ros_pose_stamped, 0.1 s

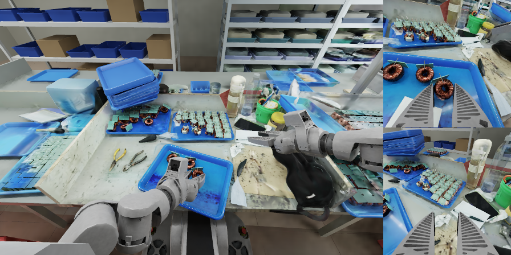R 351 -235 134, 69 42 -58, 52 -85 0, 53. L 226 11 42, 68 -37 -63, -35 -92 17, 47. Base. Camera -108 27 580, 75 1 -66, 1 -100 0
right_pose: {position: {x: 0.3507, y: -0.2345, z: 0.1338}, orientation: {x: -0.857, y: -0.240, z: -0.440, w: 0.123}}
right_gripper: {position: 0.0526}
left_pose: {position: {x: 0.2261, y: 0.0105, z: 0.0418}, orientation: {x: 0.895, y: -0.126, z: 0.400, w: 0.151}}
left_gripper: {position: 0.0467}
base: {forward: 0.0000, left: 0.0000, turn_left: 0.000}

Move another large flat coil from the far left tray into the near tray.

right_pose: {position: {x: 0.3510, y: -0.2347, z: 0.1335}, orientation: {x: -0.857, y: -0.239, z: -0.440, w: 0.123}}
right_gripper: {position: 0.0541}
left_pose: {position: {x: 0.2260, y: 0.0097, z: 0.0370}, orientation: {x: 0.895, y: -0.126, z: 0.399, w: 0.151}}
left_gripper: {position: 0.0021}
base: {forward: -0.0001, left: 0.0002, turn_left: 0.000}
